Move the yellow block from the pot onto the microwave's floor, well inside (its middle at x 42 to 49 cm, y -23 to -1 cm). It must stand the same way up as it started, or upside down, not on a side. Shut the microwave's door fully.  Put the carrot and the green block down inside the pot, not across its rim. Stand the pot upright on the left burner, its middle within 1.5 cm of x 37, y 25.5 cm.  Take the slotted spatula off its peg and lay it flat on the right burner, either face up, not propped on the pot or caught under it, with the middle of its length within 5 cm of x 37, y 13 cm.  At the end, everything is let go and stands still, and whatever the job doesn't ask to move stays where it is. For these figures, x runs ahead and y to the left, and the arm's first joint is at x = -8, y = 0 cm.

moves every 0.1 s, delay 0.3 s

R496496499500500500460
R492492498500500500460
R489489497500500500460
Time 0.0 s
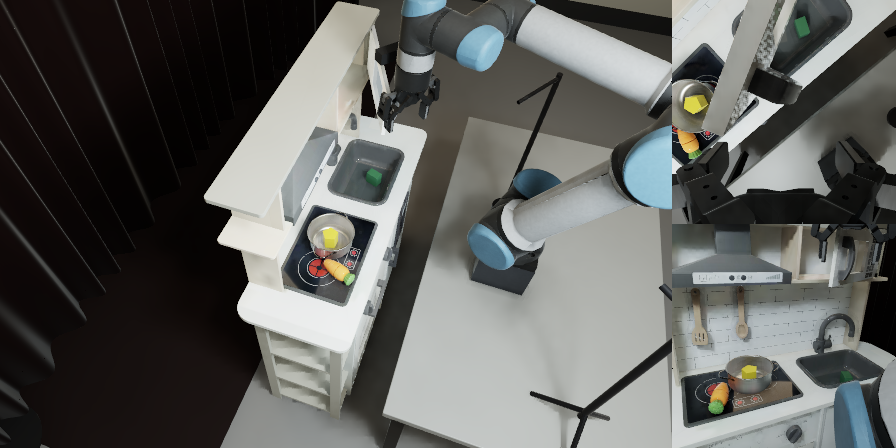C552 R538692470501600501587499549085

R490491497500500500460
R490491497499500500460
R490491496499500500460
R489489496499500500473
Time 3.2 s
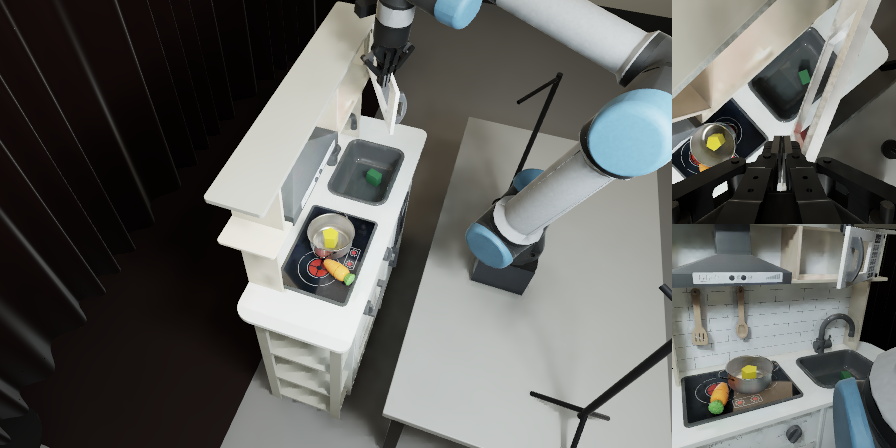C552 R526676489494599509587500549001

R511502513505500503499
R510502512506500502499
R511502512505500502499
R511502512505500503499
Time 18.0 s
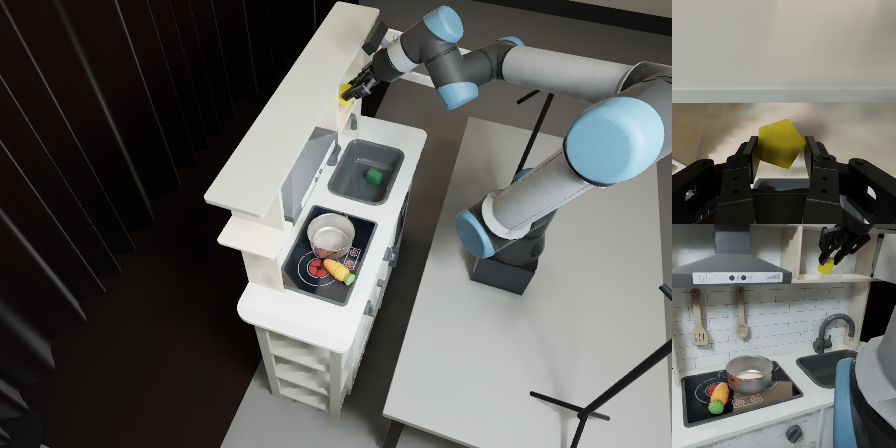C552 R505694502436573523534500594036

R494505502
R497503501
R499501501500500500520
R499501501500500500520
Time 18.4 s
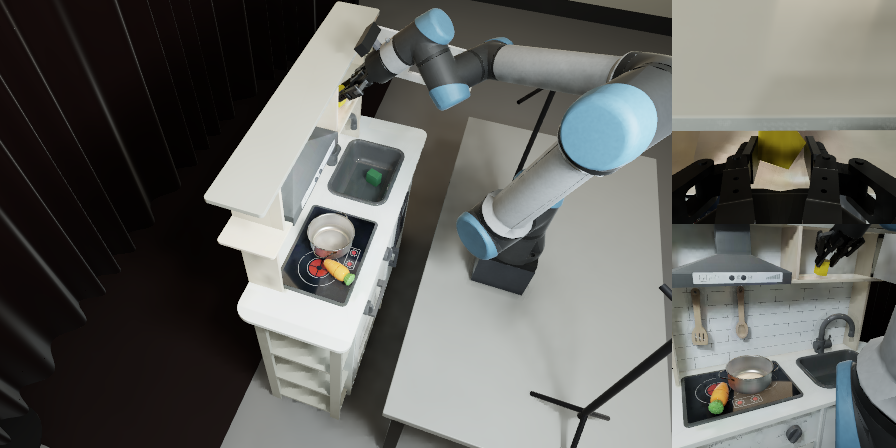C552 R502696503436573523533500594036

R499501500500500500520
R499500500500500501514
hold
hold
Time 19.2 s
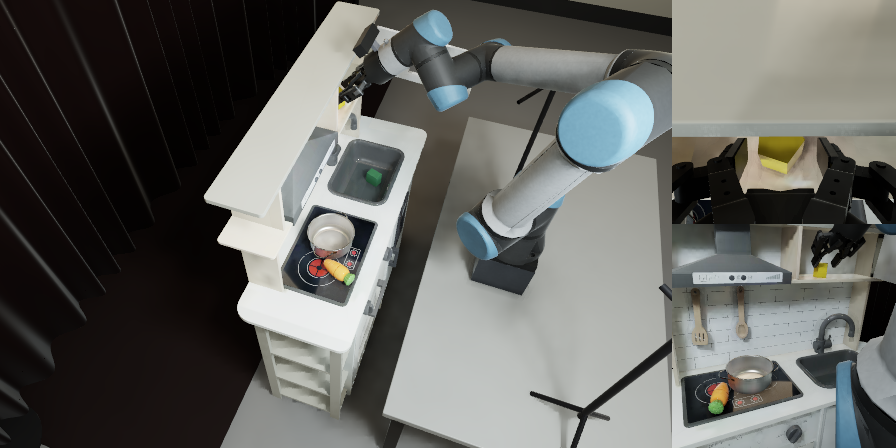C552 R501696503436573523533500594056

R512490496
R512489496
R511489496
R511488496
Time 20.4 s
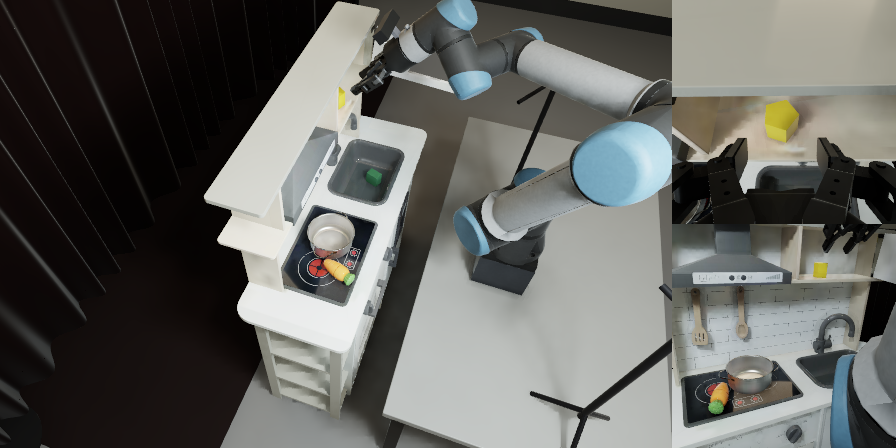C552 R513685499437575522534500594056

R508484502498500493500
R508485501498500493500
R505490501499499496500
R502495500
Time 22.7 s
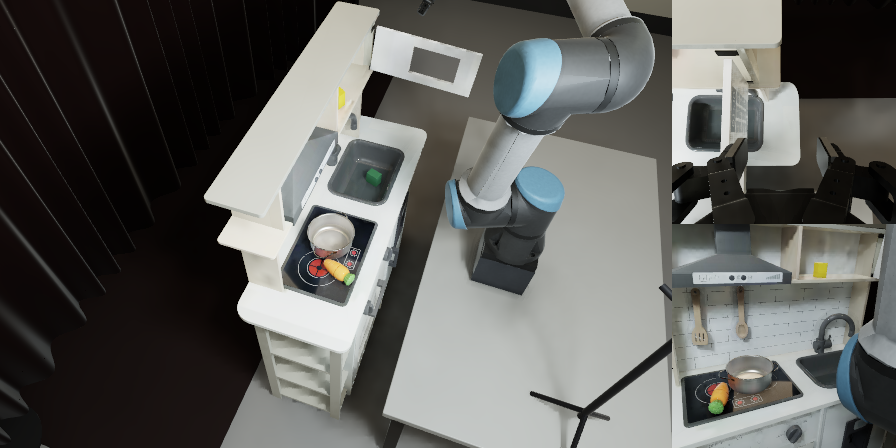C552 R553664547465593512534500594056

R500506500
R500510500
R500515499
R500515499
R500516499
R500516499
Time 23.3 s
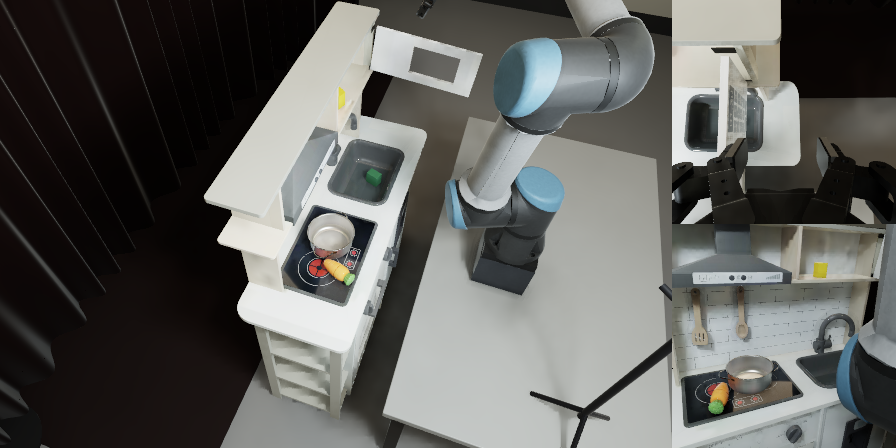C552 R553666548465593512534500594056

R500516499
R500516499
R500515498
R500515496
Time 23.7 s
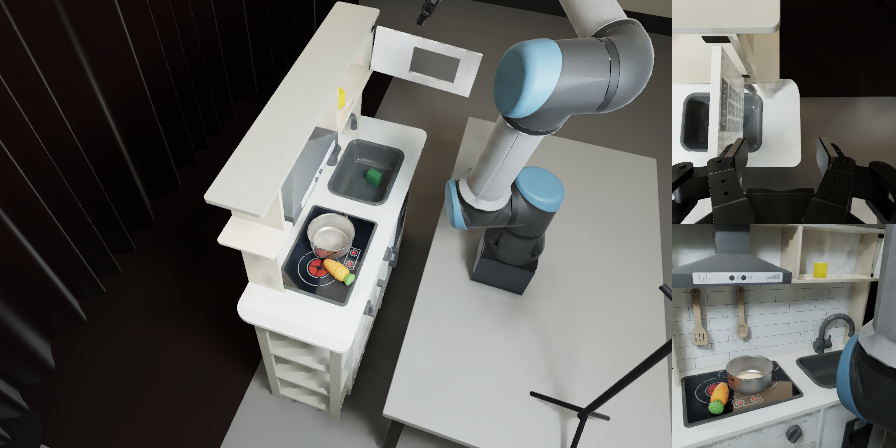C552 R553673548465593512534500594056

R498512492
R497509488
R495504485
R495501484
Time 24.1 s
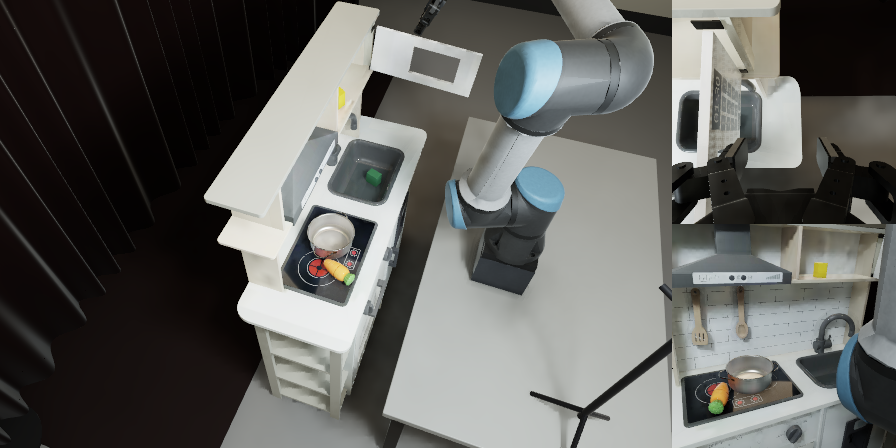C552 R553678547465593512534500594056

R494499484
R494499483
R493499483
R493500483
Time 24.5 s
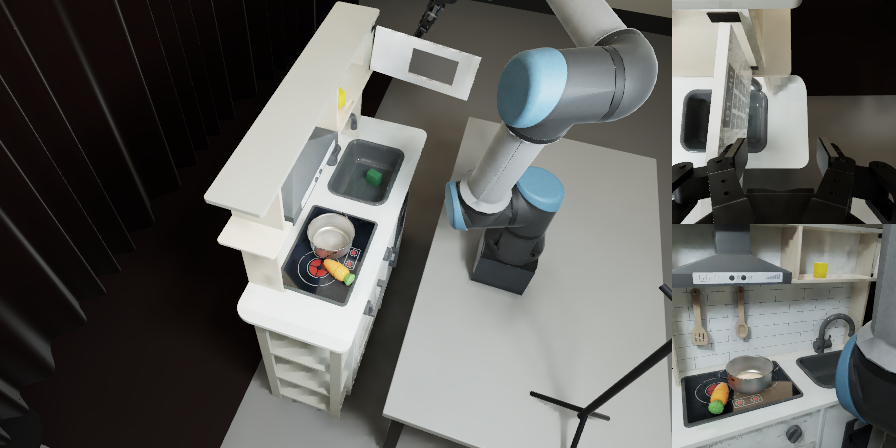C552 R551679543465593512534500594056

R492500484
R491500485
R490499486
R489499486
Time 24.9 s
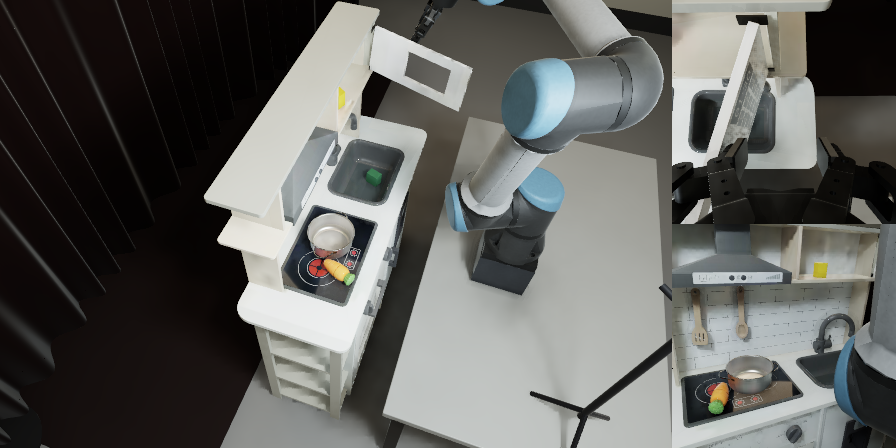C552 R549679537465593512534500594056

R489499486
R489499486
R489499486
R489499486
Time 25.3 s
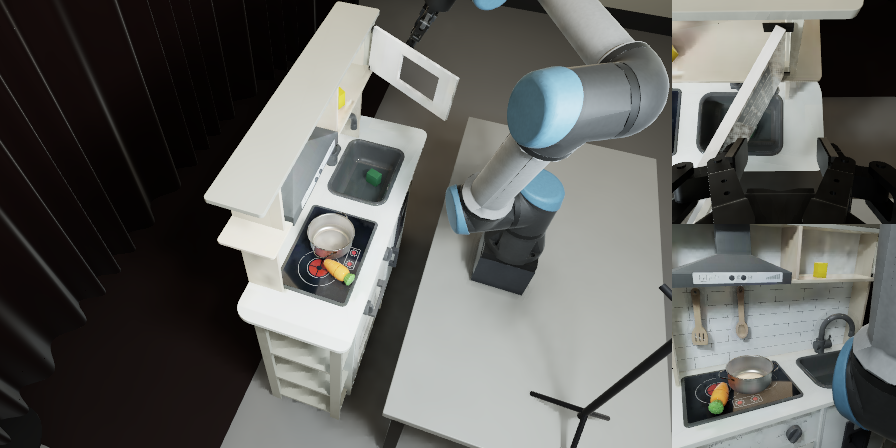C552 R545679532465593512534500594056

R489499486
R489499486
R489499486
R490500486
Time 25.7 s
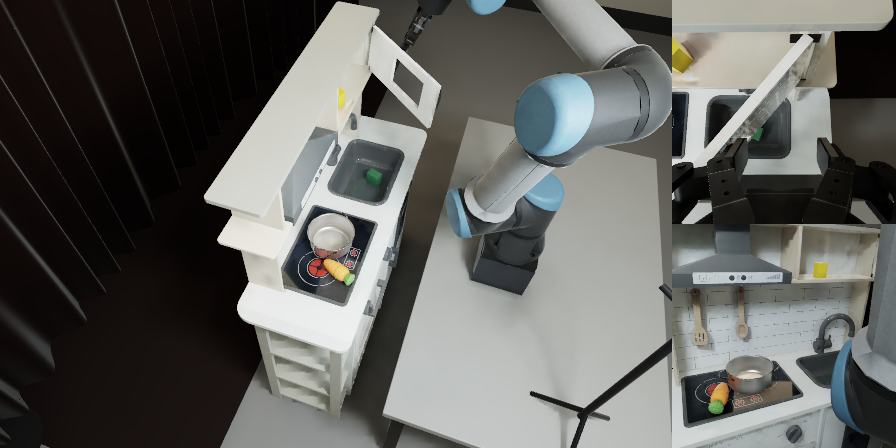C552 R541678528465593512534500594056

R490500486
R489500487
R488499487
R488499488
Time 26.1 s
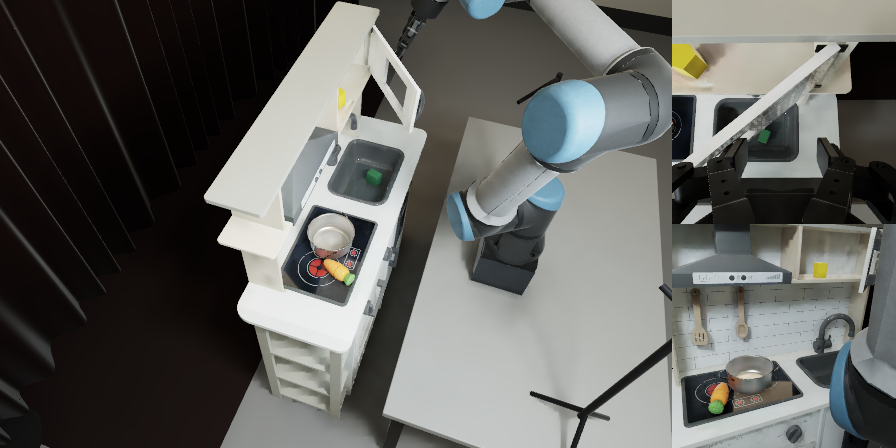C552 R537678523465593512534500594056

R487499488
R487500489
R486500490
R486500491
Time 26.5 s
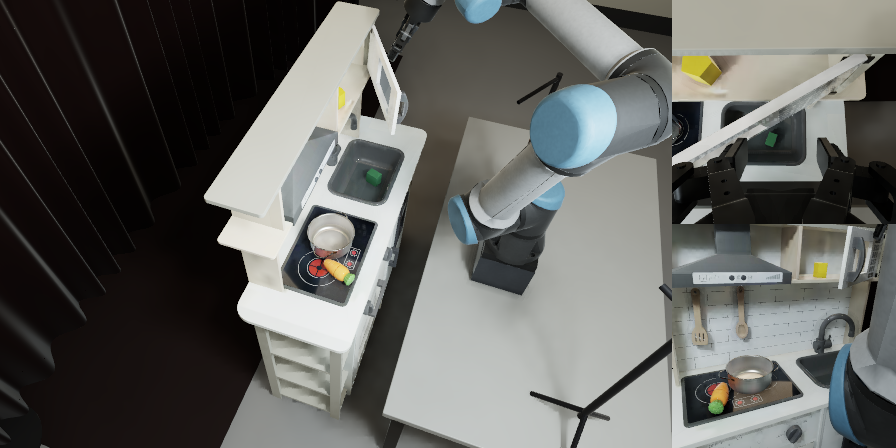C552 R533678520465593512534500594056

R485500492
R485500493
R484499494
R484499495
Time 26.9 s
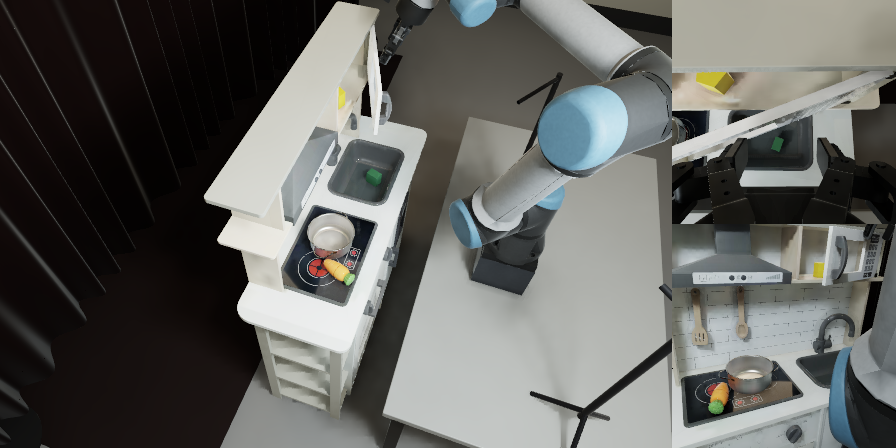C552 R528678517465593512534500594056

R484499496
R484499496
R485499497
R485499497
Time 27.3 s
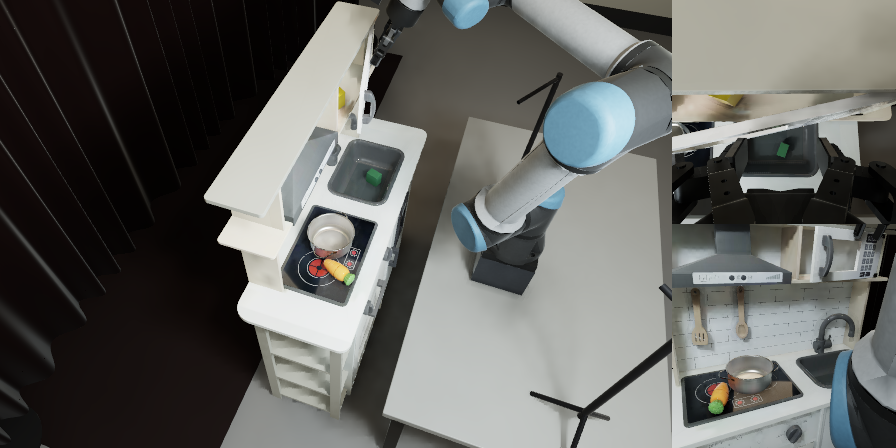C552 R523678515465593512534500594056

R491499498
R493499498
R495499499
R494499499
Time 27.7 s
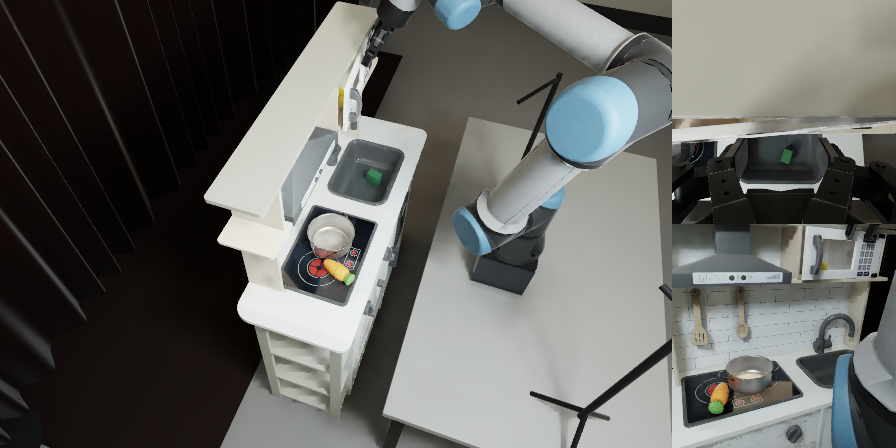C552 R518678514465593512534500594056

R496499500
R496500500
R496500500
R500498498
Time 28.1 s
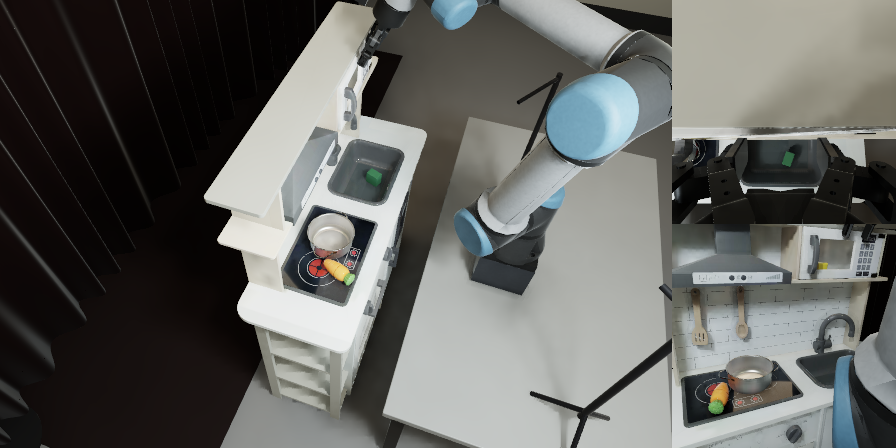C552 R516677513465593512534500594056

R505495497
R508493497
R508492497
R509491496
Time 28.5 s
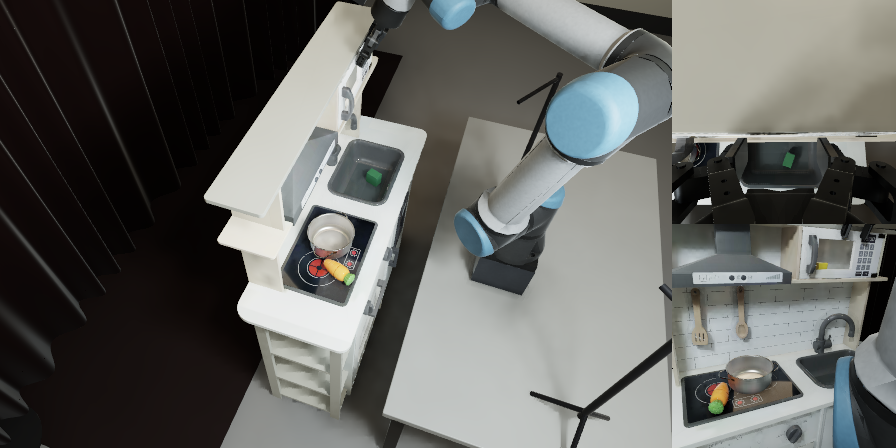C552 R516677513465593512534500594056

R509490496
R509489496
R509489497
R506492498
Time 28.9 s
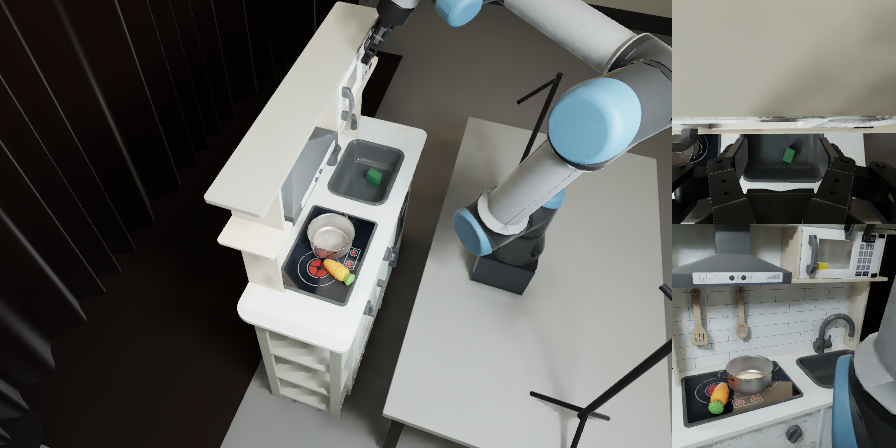C552 R519675512465593512534500594056

R503496499
R500498499
hold
hold
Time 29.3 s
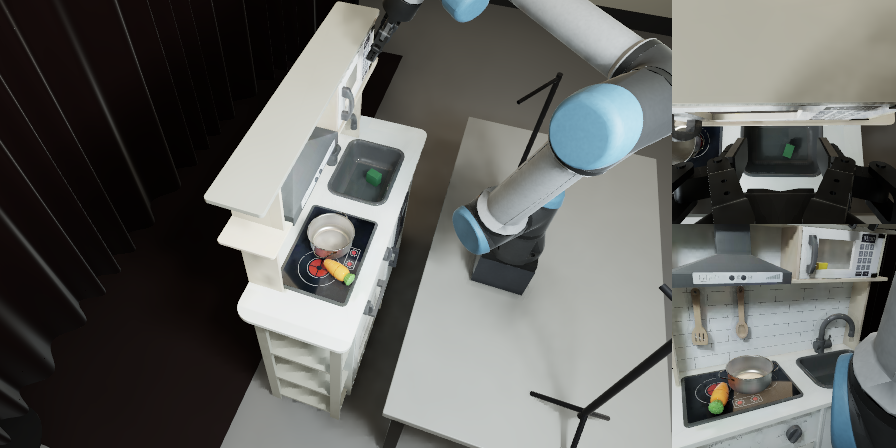C552 R521672511465593512534500594056

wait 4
R499503495
R497513483501503501500
R495527466502506501500
R495540451502510501500
R497548441502512502500
R501552437502513504500
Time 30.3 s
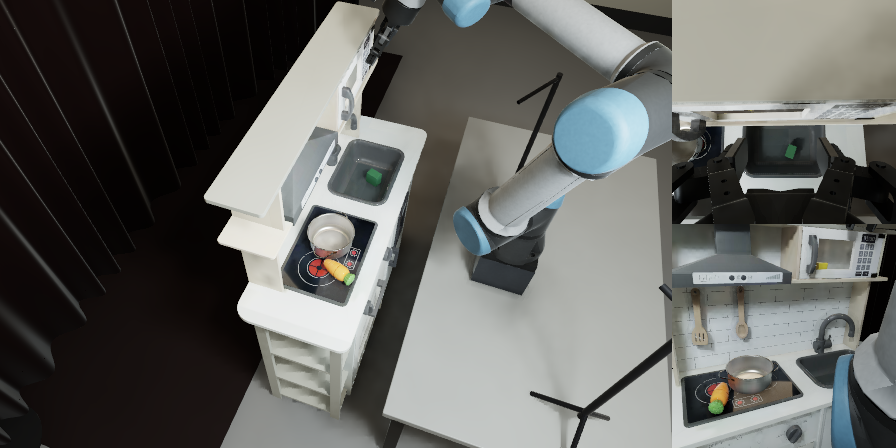C552 R520675508465593514536500593056

R506551437503512506500
R510546444502511506500
R511538455501509506500
R508525472500506504500
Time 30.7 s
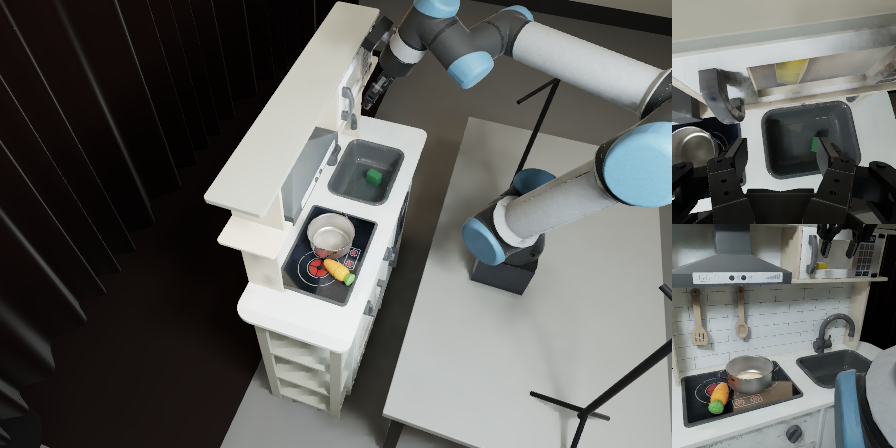C552 R520694484464590523551499586056

R504512487500503502500
R501504497
hold
hold
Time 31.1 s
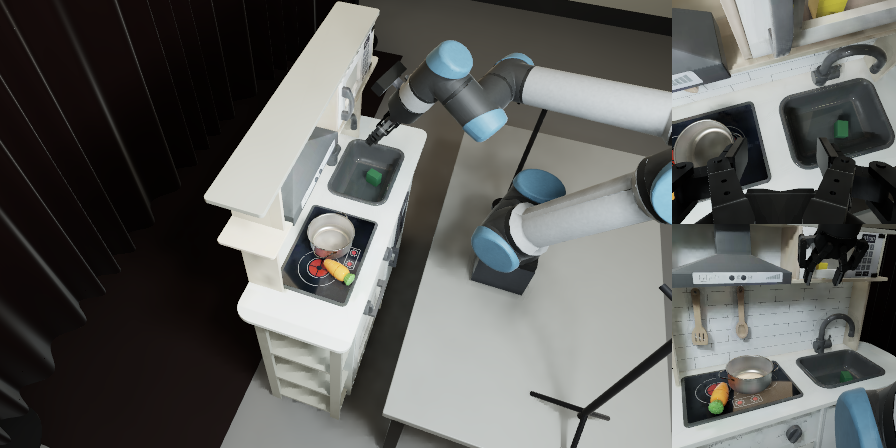C552 R523703472460588527558501582056

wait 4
R497504498
R489512493500501499500
R478525484499502498500
R468539473499503497500
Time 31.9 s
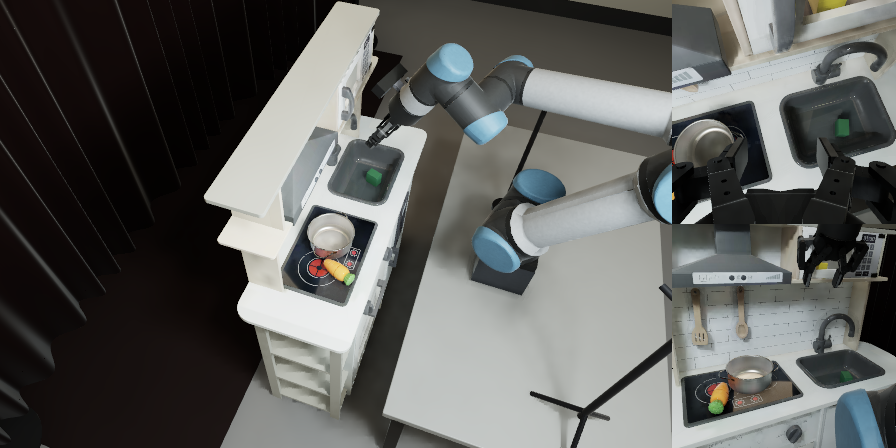C552 R523704472460588527558501581056

R463551460499503498500
R462560447500503499500
R467566435501504500500
R475568427503504501500
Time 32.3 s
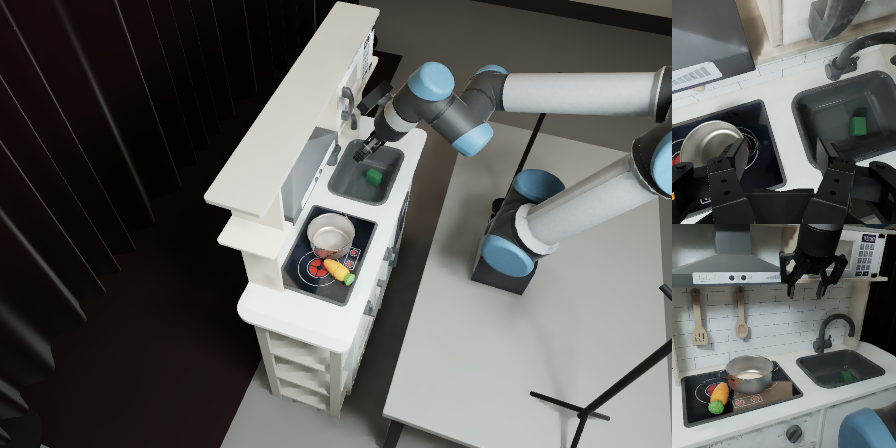C552 R512716463463589528561500580056

R487567424503503502500
R497562427503502503500
R505553436502502504500
R509541450502502504500
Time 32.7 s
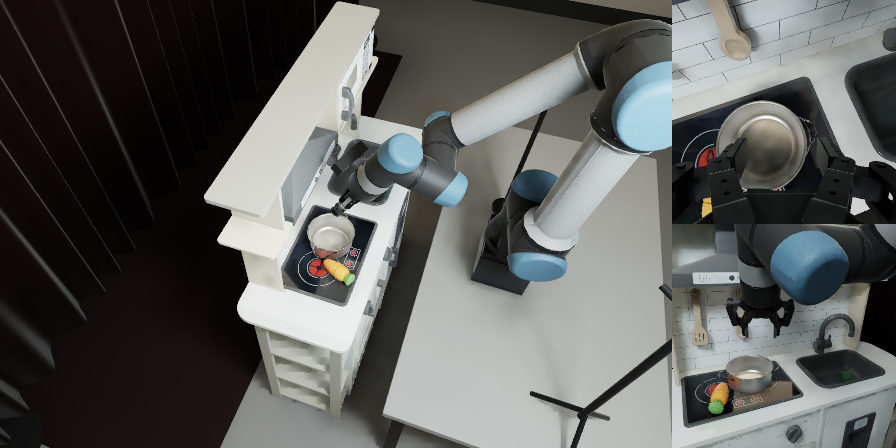C552 R502740438463588532564499577056

R508525469501501503500
R504511487
R501503497
hold
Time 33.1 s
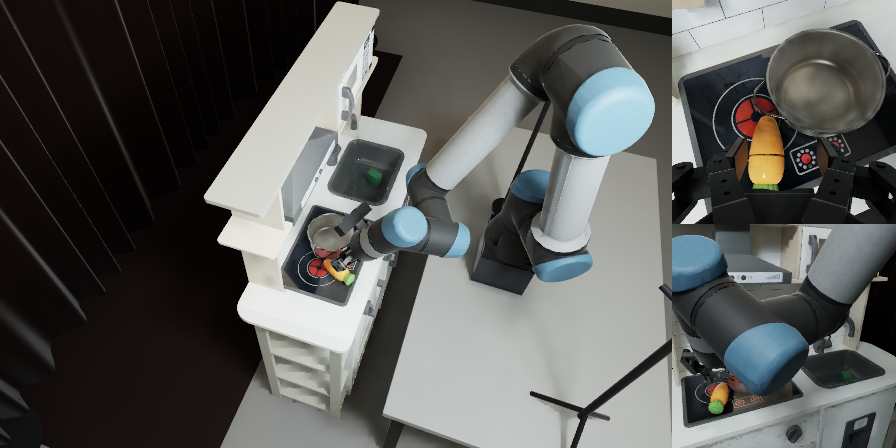C552 R504756418460585535566500575056

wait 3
R499504498
R498507496
R497511495
R496511495500499500500
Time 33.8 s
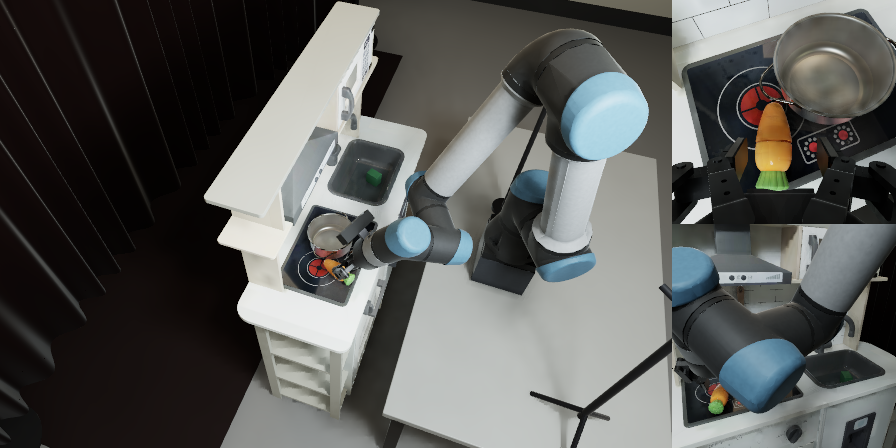C552 R505757418460585534566500575056

R495513496
R495513497
R496512499
R497510500
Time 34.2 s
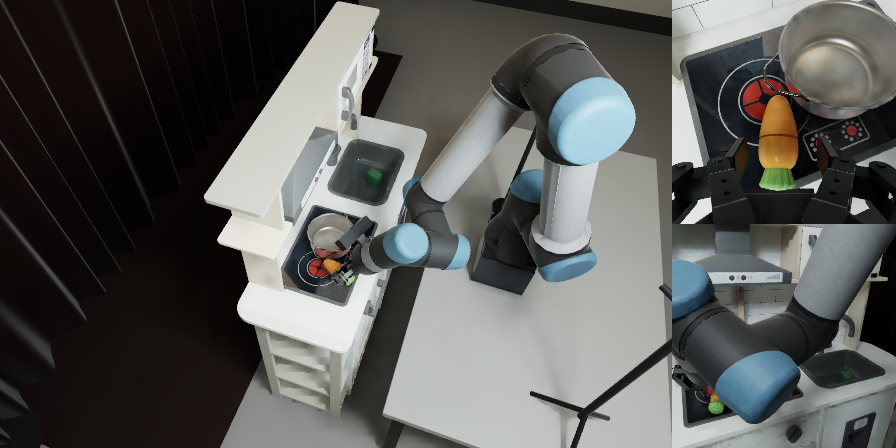C552 R504761416460585534565500576056

R497506501
R497504501
R498501501500500500460
R498500500500500500460
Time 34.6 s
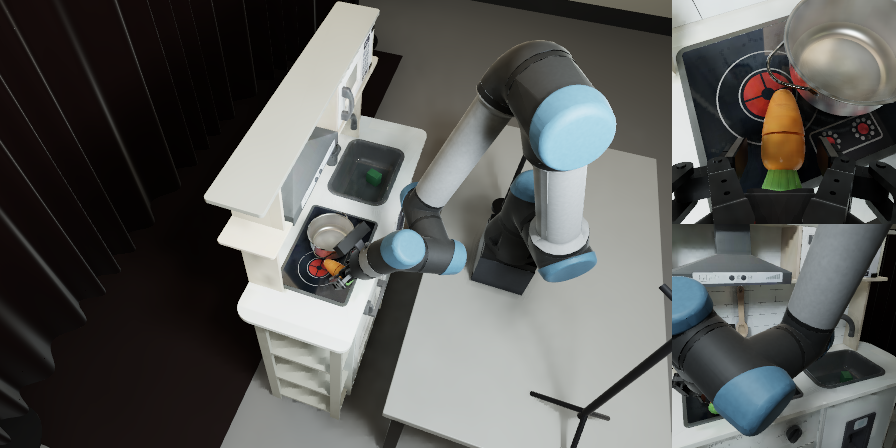C552 R503765416460585534565500576056

R498498500500500500460
R498498500500500500461
R499498500500500500467
R499498500500500500468
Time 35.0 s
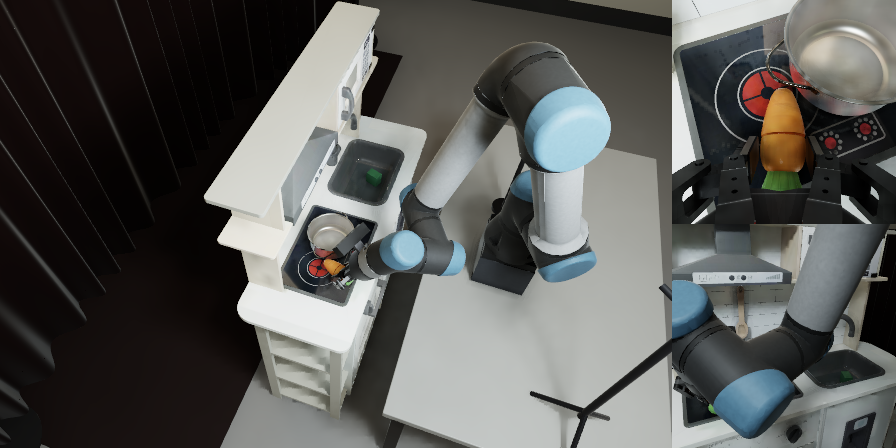C552 R503765416460585534565500576033

R503496499500500500469
R507495497
R510493496
R511493496
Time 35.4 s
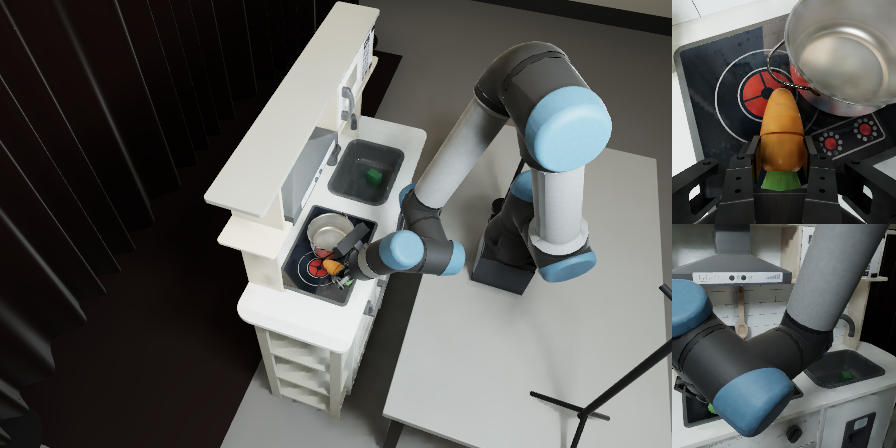C552 R503765416460585534565500576031

R510490496
R509489496
R506486497
R505486499
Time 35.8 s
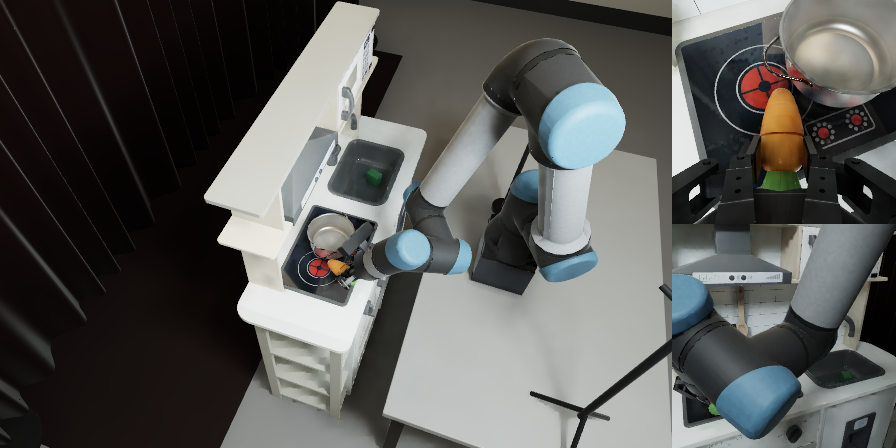C552 R507763415460585534565500576031

R502485500
R501485500
R500484500
R499484500
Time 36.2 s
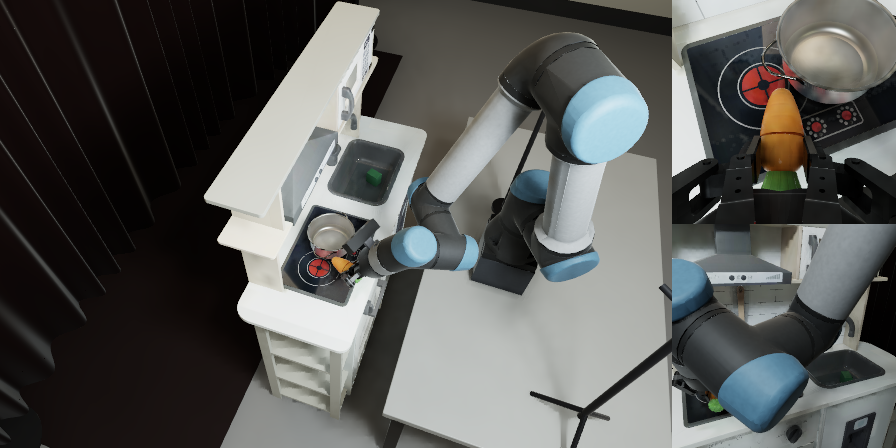C552 R508758414460585534565500576031

R499484500
R498484500
R499489500
R499494500
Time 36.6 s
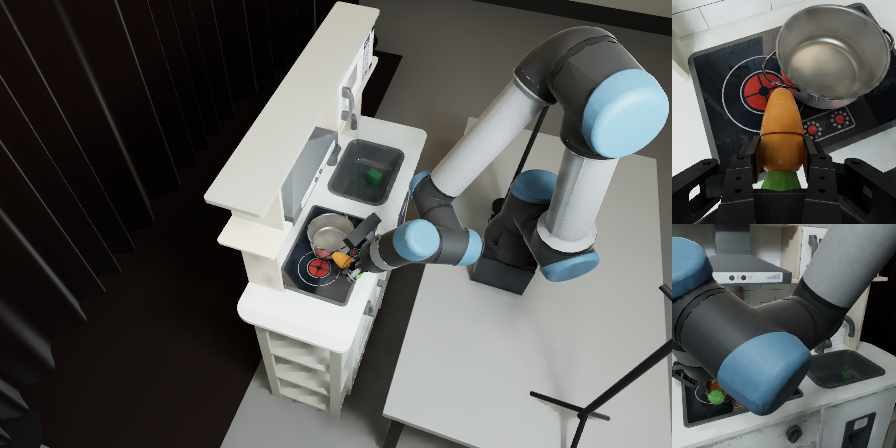C552 R508754414460585534565500576031

hold
hold
hold
hold
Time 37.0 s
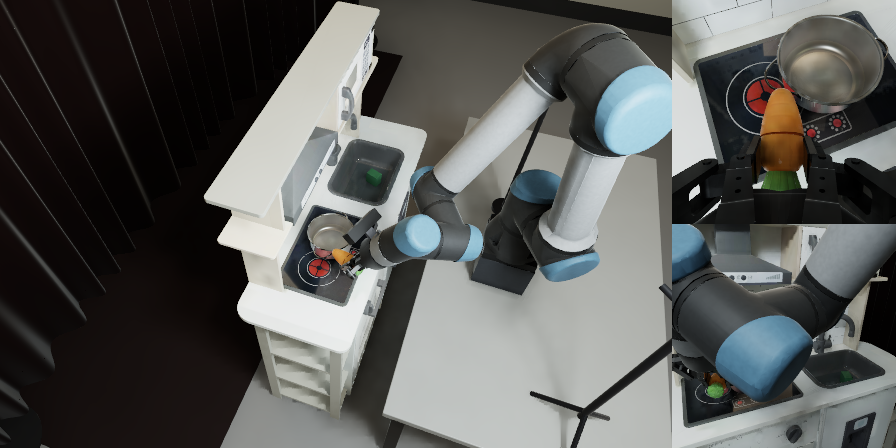C552 R508750414460585534565500576031

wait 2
R499500502500499500490
R498500507498497499490
R497499515495494498490
R496497522493491498490
R495495526492489499490
R495493528492487501490
R495490529493485503490
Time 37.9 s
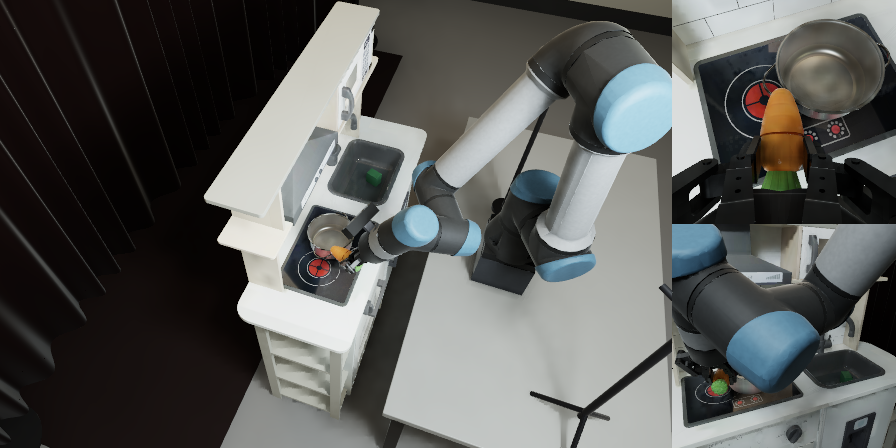C552 R507750417460587529561502579031

R495487529494485505490
R495485527496485507490
R496485523497488508490
R497487517499490507490
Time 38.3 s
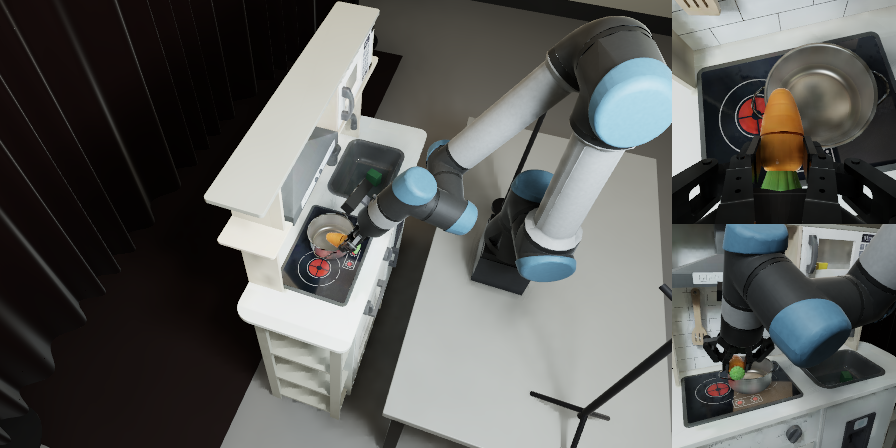C552 R505746429454588512545512589031

R499491511500494505490
R500496505500497502490
hold
hold
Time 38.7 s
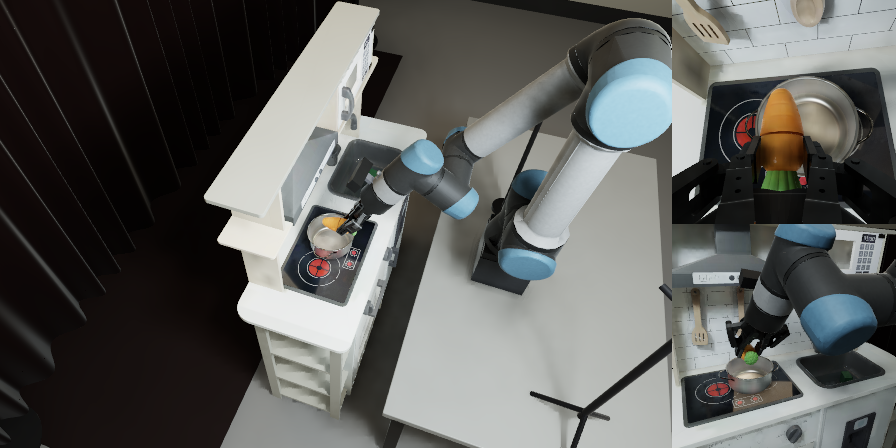C552 R504741436445584503531517593031

hold
hold
R497505501500500499490
R495509502499500497490
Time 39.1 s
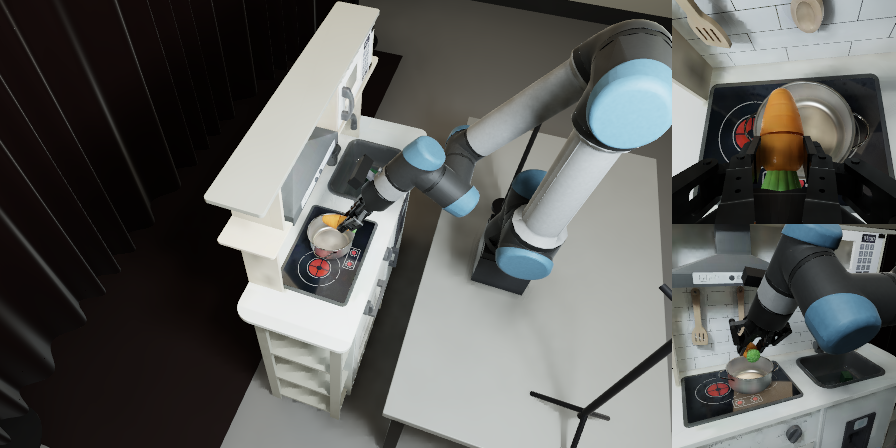C552 R504741436445583503531517594031

R493513502499500496490
R493513502498500496490
R492514502499500496490
R492514503498500496490
R492514502499500496490
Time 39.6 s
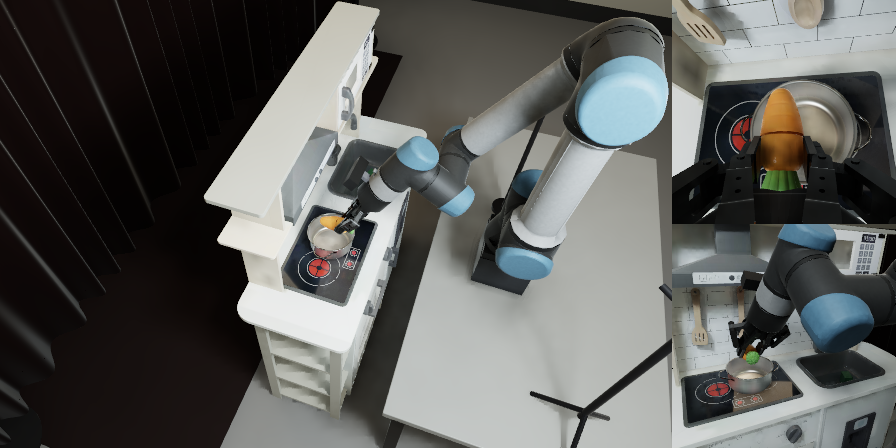C552 R502744437448585502531517593031

R493515502498500496490
R493515502499500495490
R493515502498500495490
R494515502499500496490
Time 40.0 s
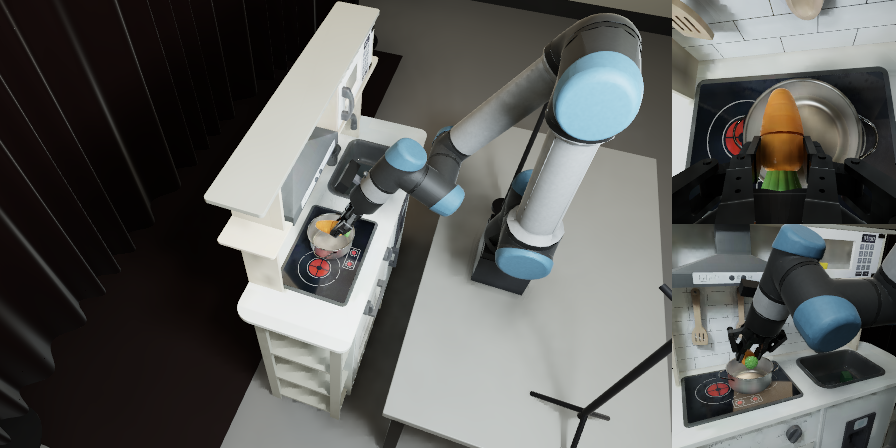C552 R500749438451587500532517593031

R496516501
R498517501
R499517500
R500516499
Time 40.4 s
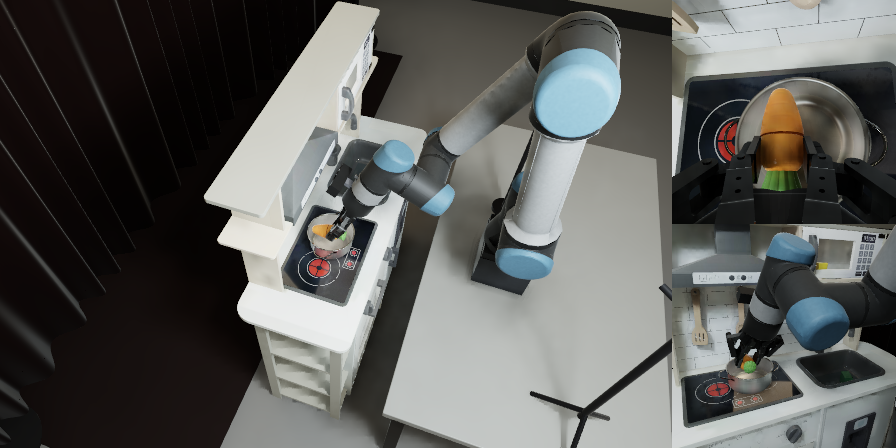C552 R497755439456590499533517593031

R500515499
R501511499
R501508499
R501505499500500499514
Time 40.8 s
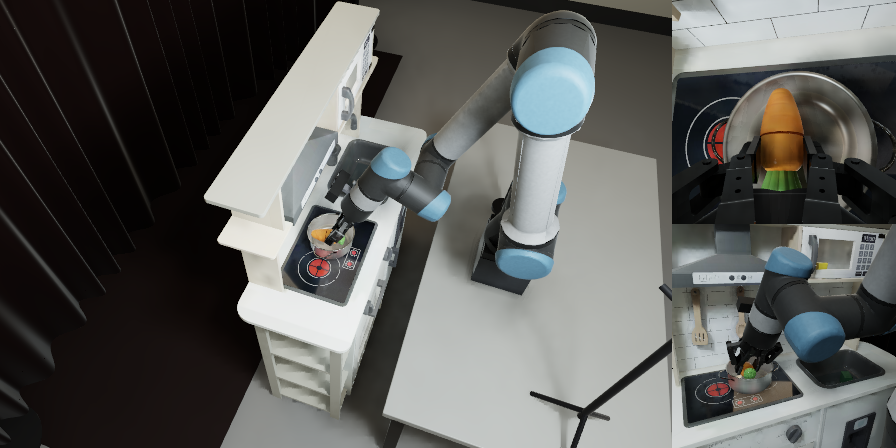C552 R497760439456590499533517593031

R501504499500500499514
R501503499499500500514
R501502499499500500508
R500502499
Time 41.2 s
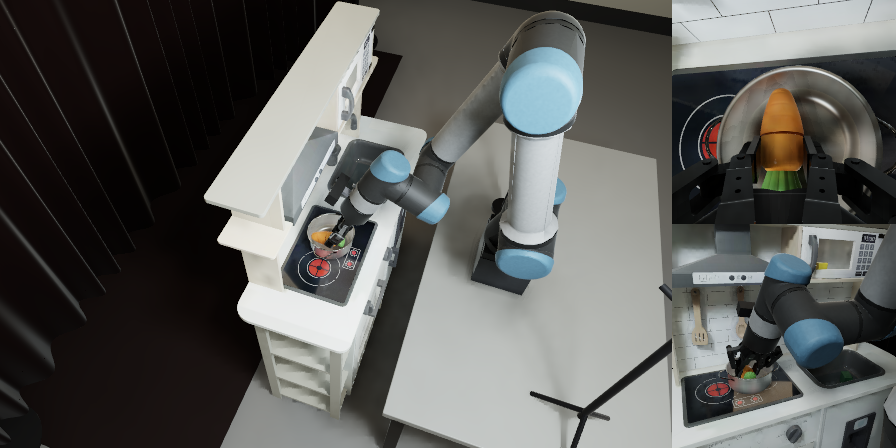C552 R497761439456590499533517593037

R500502500
R500497500
R501493500
R501488499
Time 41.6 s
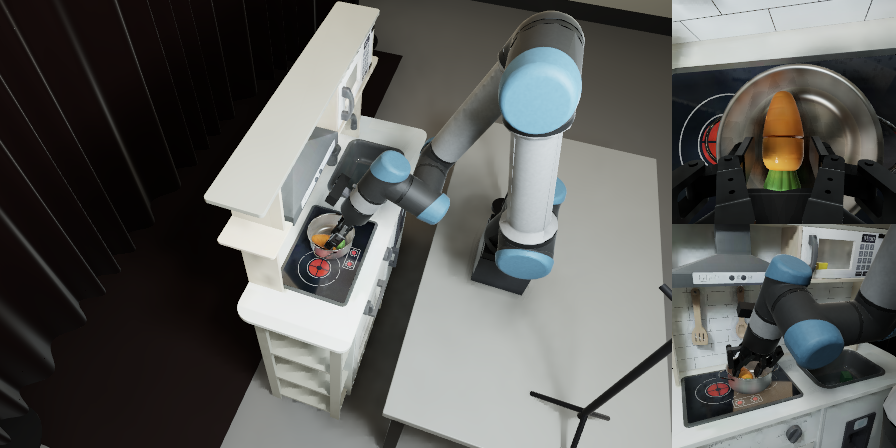C552 R497762439456590499533517593045

R501486499
R501485500
R501485500
R501485500
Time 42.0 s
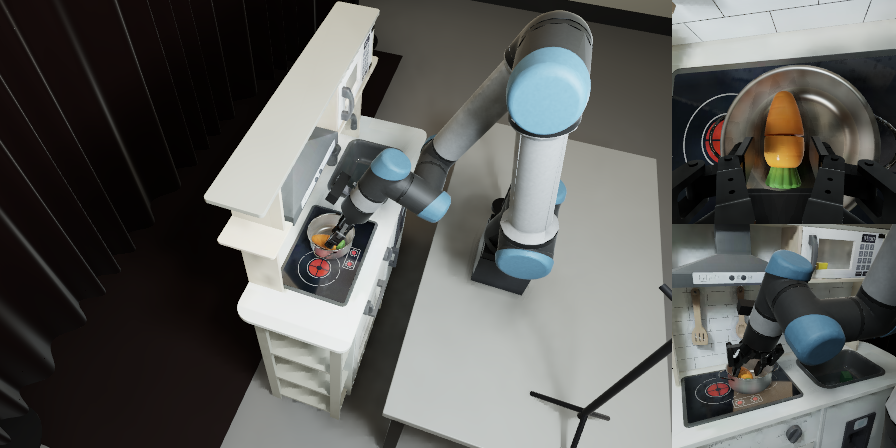C552 R497759438457590499533518593045

R501485499
R502485499500500500511
R502485499500500500511
R501489500500500500510
